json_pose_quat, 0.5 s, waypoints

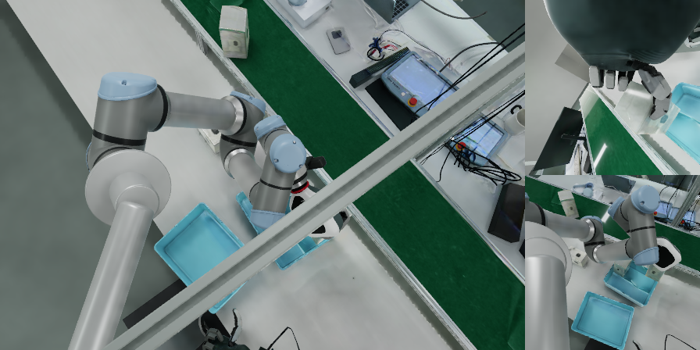R -25 -11 135, 31 95 3, -95 30 7, 96, tips 39 54 200, 47 167 207, 32 113 125, 3 132 142, -23 143 118. L 423 75 357, 41 0 -91, 8 -100 3, 72, tips -26 73 201, -31 159 207, -19 114 125, -3 124 104, 16 127 84. Camera 152 3 1516, 14 23 -96, 86 -51 0
{"right": {"position": [-0.025, -0.011, 0.135], "rotation": [0.566, -0.389, 0.576, 0.443], "gripper": 0.096, "thumb": [0.039, 0.054, 0.200], "index": [0.047, 0.167, 0.207], "middle": [0.032, 0.113, 0.125], "ring": [0.003, 0.132, 0.142], "little": [-0.023, 0.143, 0.118]}, "left": {"position": [0.423, 0.075, 0.357], "rotation": [0.008, 0.977, 0.040, 0.208], "gripper": 0.072, "thumb": [-0.026, 0.073, 0.201], "index": [-0.031, 0.159, 0.207], "middle": [-0.019, 0.114, 0.125], "ring": [-0.003, 0.124, 0.104], "little": [0.016, 0.127, 0.084]}}

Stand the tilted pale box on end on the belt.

{"left": {"position": [0.491, 0.078, 0.360], "rotation": [-0.007, 0.973, 0.044, 0.225], "gripper": 0.055}}
